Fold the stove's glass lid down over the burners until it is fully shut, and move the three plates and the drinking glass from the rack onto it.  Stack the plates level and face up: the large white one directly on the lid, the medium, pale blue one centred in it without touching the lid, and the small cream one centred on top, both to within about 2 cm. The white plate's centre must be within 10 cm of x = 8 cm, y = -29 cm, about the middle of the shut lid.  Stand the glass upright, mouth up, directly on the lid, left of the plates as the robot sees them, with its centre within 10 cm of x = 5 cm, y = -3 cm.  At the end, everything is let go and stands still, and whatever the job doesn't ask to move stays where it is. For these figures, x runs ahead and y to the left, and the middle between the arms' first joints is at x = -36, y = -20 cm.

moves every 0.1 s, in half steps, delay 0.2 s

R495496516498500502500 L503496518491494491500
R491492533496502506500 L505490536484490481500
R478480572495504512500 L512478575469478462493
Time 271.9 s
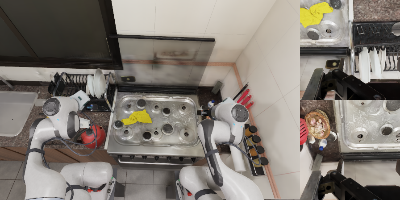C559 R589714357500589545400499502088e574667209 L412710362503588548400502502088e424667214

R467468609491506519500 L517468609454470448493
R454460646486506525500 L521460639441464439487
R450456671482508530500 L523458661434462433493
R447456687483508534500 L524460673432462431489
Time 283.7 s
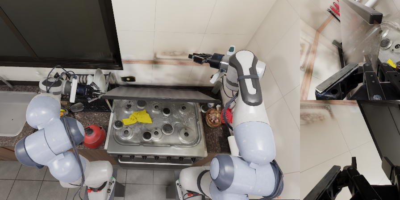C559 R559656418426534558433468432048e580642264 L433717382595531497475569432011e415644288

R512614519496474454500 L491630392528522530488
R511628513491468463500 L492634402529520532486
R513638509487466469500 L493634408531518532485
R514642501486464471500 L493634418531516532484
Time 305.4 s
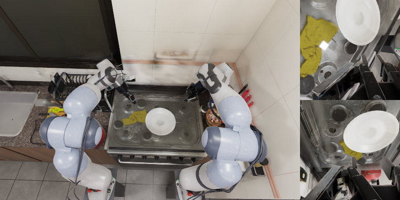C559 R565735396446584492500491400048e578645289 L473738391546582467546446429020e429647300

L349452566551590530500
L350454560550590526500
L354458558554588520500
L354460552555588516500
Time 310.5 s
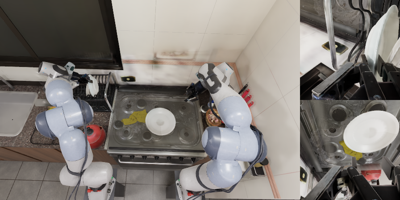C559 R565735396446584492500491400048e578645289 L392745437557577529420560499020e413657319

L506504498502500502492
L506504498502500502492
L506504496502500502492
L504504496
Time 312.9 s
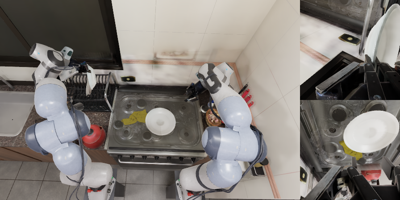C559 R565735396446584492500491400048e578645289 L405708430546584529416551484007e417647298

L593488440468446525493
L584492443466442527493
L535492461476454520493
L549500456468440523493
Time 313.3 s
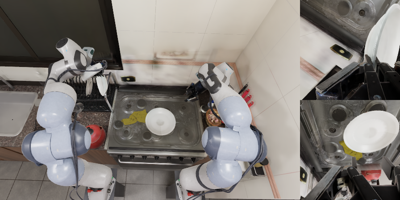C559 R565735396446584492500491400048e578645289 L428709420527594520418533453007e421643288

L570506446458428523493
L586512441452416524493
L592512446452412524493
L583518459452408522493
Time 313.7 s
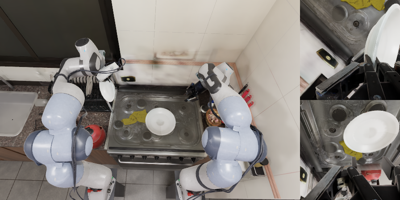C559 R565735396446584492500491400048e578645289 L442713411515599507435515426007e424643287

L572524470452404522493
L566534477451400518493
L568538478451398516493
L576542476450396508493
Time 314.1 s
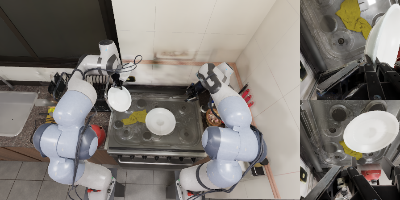C559 R565735396446584492500491400048e578645289 L460720401508599488473490404007e428645293

L582544473452396502493
L580548469452398498493
L577552466453400494493
L579568458453398488493
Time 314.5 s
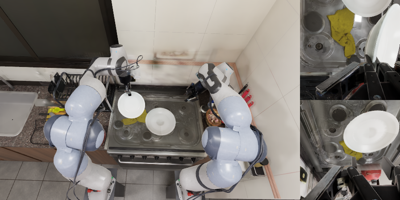C559 R565735396446584492500491400048e578645289 L474731396519594472521468408007e432647300

L582582453454392482493
L582598449456390475493
L578608444457392469493
L571608438461394465493
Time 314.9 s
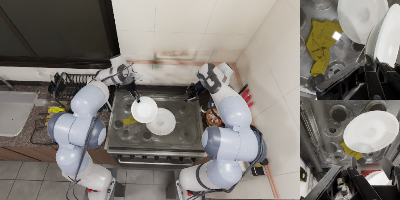C559 R565735396446584492500491400048e578645289 L489746390545583467556445438007e433648302

L567604436463396465493
L558594445468412471493
L551584456476430474493
L539564481484456481493
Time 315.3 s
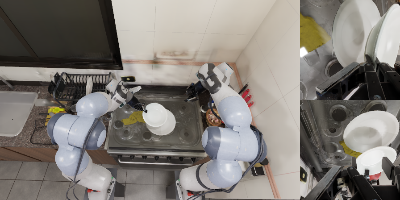C559 R565735396446584492500491400048e578645289 L501768380572567485565426484007e434648302

L533552505491474487493
L526532526495488490493
L525518536499492490493
L523500540501494490493
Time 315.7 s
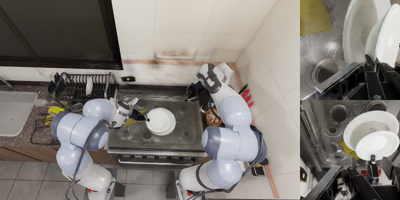C559 R565735396446584492500491400048e578645289 L504781372577564494564423500007e436649303

L525486540501496490493
L525476540501496490493
L525472538501496490493
L525472536501496490493
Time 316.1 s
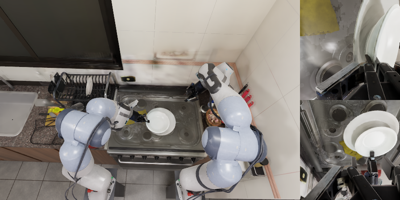C559 R565735396446584492500491400048e578645289 L504785373577564494564423501007e437650306

L523472536501498490493
L521478530499498492493
L516484519497500492493
L509494507496500494493
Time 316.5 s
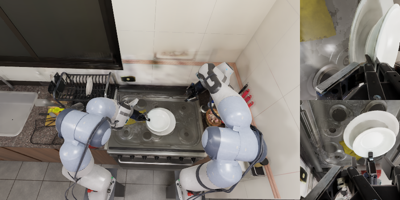C559 R565735396446584492500491400048e578645289 L506782376578562496562422500007e437650307

hold
hold
L494498500
L496496500
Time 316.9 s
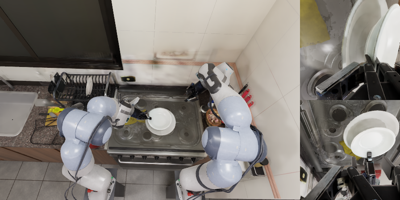C559 R565735396446584492500491400048e578645289 L508782377580560495560420500007e438651308

L498494500
L498496498
L498496498
L498496496
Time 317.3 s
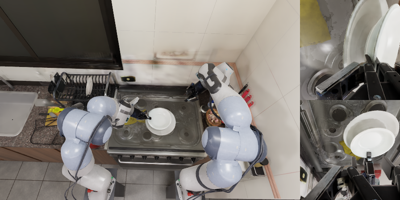C559 R565735396446584492500491400048e578645289 L507782378580560495560420501007e438651308

L498496496
L498496496
L498496496
L498496496
L498496496
L498498496
L500498496
L498500494
L498500494
L498502494
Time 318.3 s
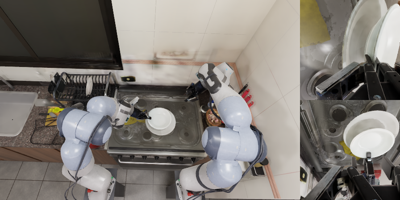C559 R565735396446584492500491400048e578645289 L507781378580560495560420501007e437651308

L498502494
L500502496
hold
hold
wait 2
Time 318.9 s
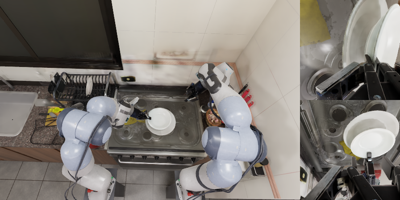C559 R565735396446584492500491400048e578645289 L507781377580560495560420501007e437651308

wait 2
L504514502500500506493
L510528501499500510493
L510536501499500510493
L510542503499498510493
L508546505499498508493
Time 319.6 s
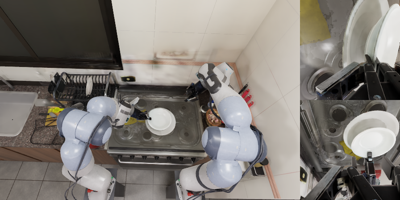C559 R565735396446584492500491400048e578645289 L508782377579561494561421502007e438651308

L507546507500498506493
L507540511
L507532513
L509526515502500504514
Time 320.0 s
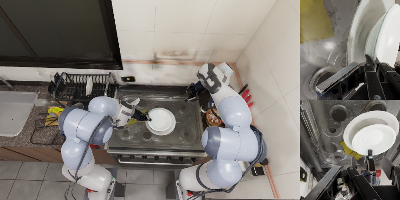C559 R565735396446584492500491400048e578645289 L508785375578563493563422503007e438652309

L509522517504500504513
L509520517504500504513
L509522517504500504505
L507524513
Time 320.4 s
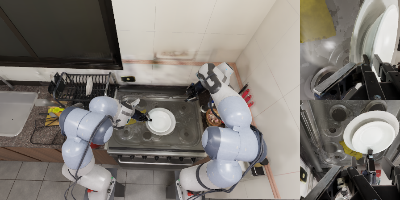C559 R565735396446584492500491400048e578645289 L508785376577563494563423503021e439652310

L505522510
L502516506
L500508504
L496502504
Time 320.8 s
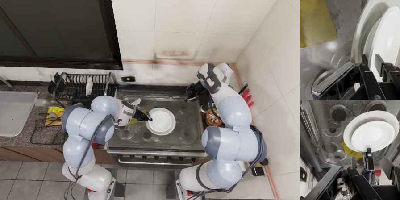C559 R565735396446584492500491400048e578645289 L509788377576564493565424502020e440653311

L494500500
L494500500
L494500498
L494502496
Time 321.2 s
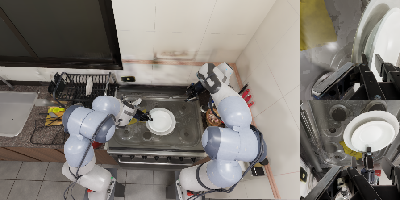C559 R565735396446584492500491400048e578645289 L510788378576564494564424501020e440654312

L482490497
L470480496
L458466497
L449454494
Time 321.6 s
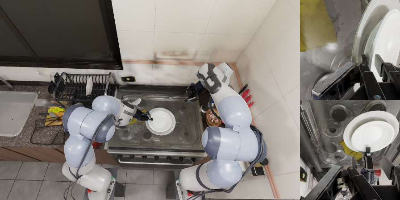C559 R565735396446584492500491400048e578645289 L509788378577564495564423502020e440653311

L453426490500512502500
L459402483500522504500
L471360486501532508500
L479328488501540512500
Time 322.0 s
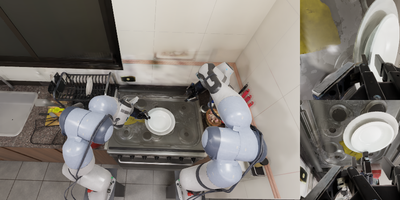C559 R565735396446584492500491400048e578645289 L503783381576565495565424497020e437651307

L468316501505552514500
L451318510509560517500
L424350522514564519500
L402382532514566521500
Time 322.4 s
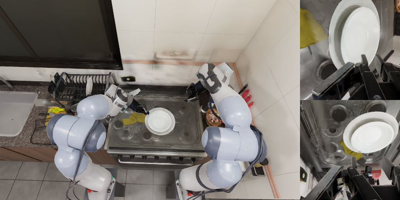C559 R565735396446584492500491400048e578645289 L500758381570569480565428477020e432647299

L381412542516572523500
L364428551518580523500
L347442565522588524506
L336448576522592526506
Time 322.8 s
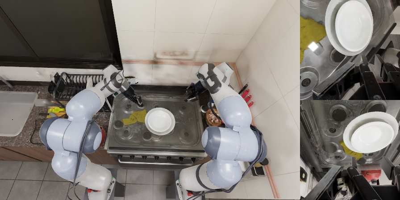C559 R565735396446584492500491400048e578645289 L486740385554577466556437446020e430646299

L332452582524594524508
L332452582524594524500
L334454582526594522505
L334452578526592518500
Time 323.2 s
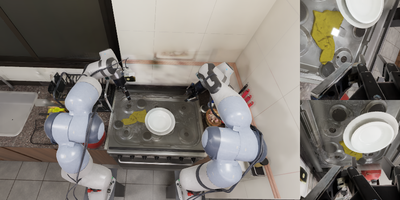C559 R565735396446584492500491400048e578645289 L463733396529587460526452416028e430650307

L337454573527592514500
L337458569527592512500
L337464567529594508500
L337470571530596504500
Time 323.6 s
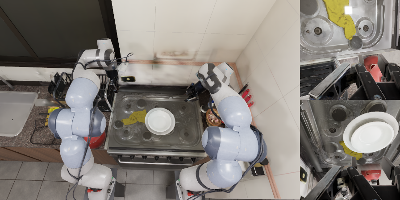C559 R565735396446584492500491400048e578645289 L442728407507594466482468407031e429652312

L341480569530596498500
L345482563530598494500
L350488556529598490500
L354494550529600488500
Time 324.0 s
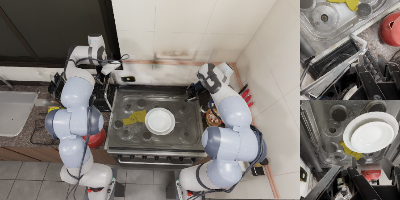C559 R565735396446584492500491400048e578645289 L421726420499598482435486425031e425652313

L363500545527598486500
L377502544527596482500
L391508543522584480500
L401514546521574482500
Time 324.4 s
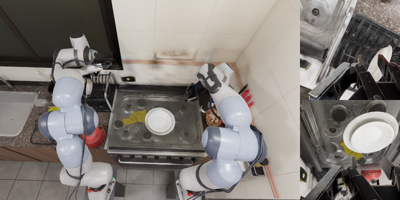C559 R565735396446584492500491400048e578645289 L400726428503600497405502470031e420653313

L422528548515552489500
L438538551509532493500
L460536545504516498500
L475528538502506500500
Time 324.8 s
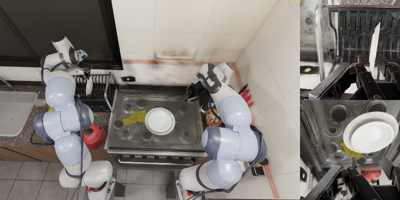C559 R565735396446584492500491400048e578645289 L386731433512599504401512503031e415655316

L486510527
L489496519
L489486511
L489484507
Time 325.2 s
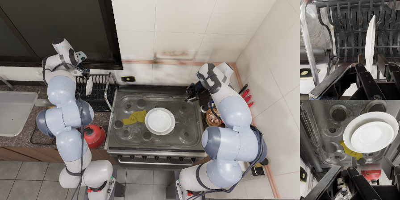C559 R565735396446584492500491400048e578645289 L385737437512599503401512507031e413658321

L488484505
L488488503
L490490501
L494494500
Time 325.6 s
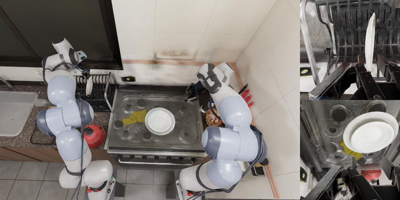C559 R565735396446584492500491400048e578645289 L384735438512599505401511507031e413659321

hold
hold
L502502496
hold
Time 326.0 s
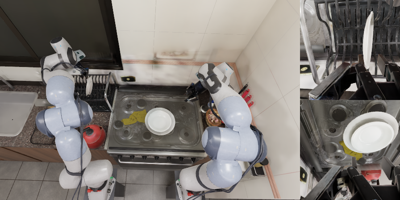C559 R565735396446584492500491400048e578645289 L383734438512599505401512506031e412659321

hold
hold
hold
hold
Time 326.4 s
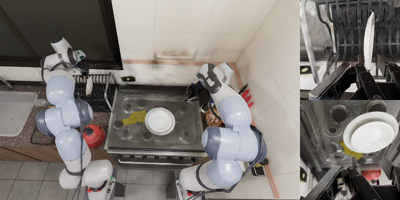C559 R565735396446584492500491400048e578645289 L384735438513599504401512506031e412659321

L498518500
L500536502
L502560504
L502580506
L504580506
L508574503
L508554501
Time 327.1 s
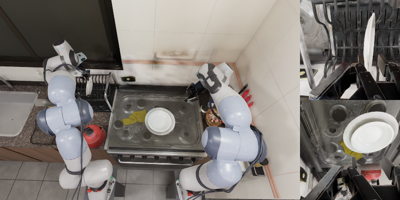C559 R565735396446584492500491400048e578645289 L384744439513599503401512506031e412661323

L508538499
L506520500
L506508500
L506504500506502500469
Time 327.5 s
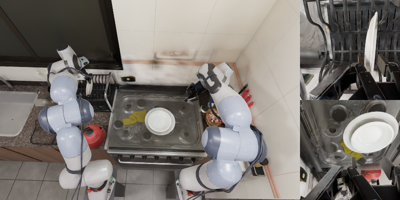C559 R565735396446584492500491400048e578645289 L384751439512599502401512505031e411662325

L506502500506502500469
L506502500504502500470
L506502498504502500484
L506500496502502500495
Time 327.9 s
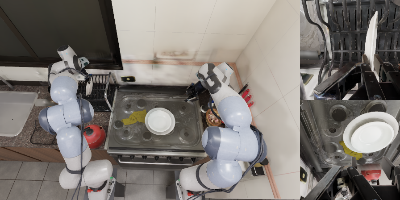C559 R565735396446584492500491400048e578645289 L384751440512599503401512505005e411662325

L506500496502502500495
L506500496502502500495
L506500496
L506500496
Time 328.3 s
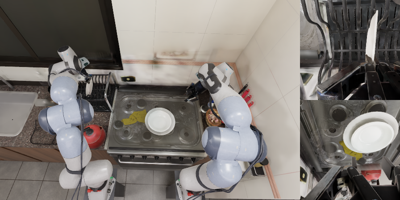C559 R565735396446584492500491400048e578645289 L384751439512599504401511506005e412661324

L506500496
L506500498
L506500498
L504500498
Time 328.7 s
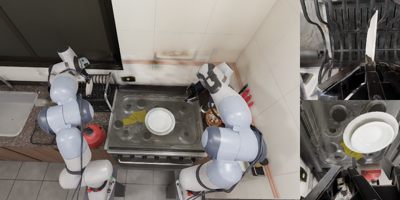C559 R565735396446584492500491400048e578645289 L384751439511599505401511506005e412661324

L504500498
L504500498
L504480498
L504460498
L504418498
L502378498
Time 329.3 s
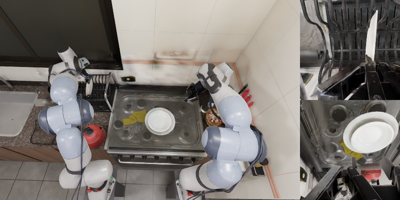C559 R565735396446584492500491400048e578645289 L384751439512599505401511507005e412660323

L500346498
L498330496
L507334485500488504495
L518344476499480508495
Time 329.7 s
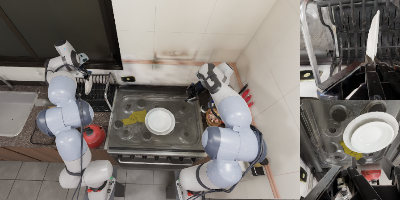C559 R565735396446584492500491400048e578645289 L388734437514599503401514510005e413657319

L543384466495464514495
L563418459492452521495
L588458449486436529495
L605484437483424536495
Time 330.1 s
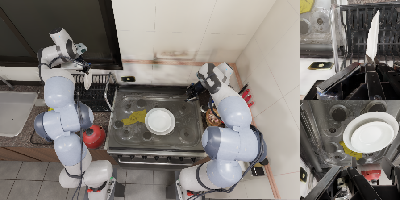C559 R565735396446584492500491400048e578645289 L398714432513599503401513500005e417653313

L617498430481416540495
L623502428481412542495
L617504430479408542495
L611506437477404540495
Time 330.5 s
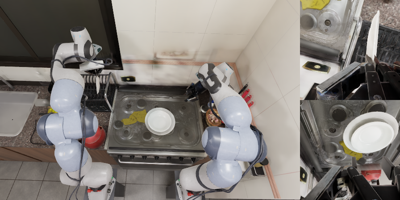C559 R565735396446584492500491400048e578645289 L421714421500600493407498463005e424650307

L596510448475404538495
L587514461473404536495
L578520478469402533495
L583526489466400527495
